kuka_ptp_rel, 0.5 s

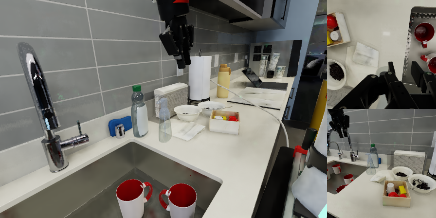R joints 4 -26 13 -136 -5 102 11, 364 79 491, -9 -22 -97, -11 97 -21, 33. Camera 94 462 519, 64 -69 -33, -74 -67 -4

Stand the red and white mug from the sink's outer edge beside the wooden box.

PTP_REL {A1 3.08, A2 -0.55, A3 1.23, A4 -8.42, A5 1.19, A6 9.64, A7 -2.13}
GRIP(32.1)
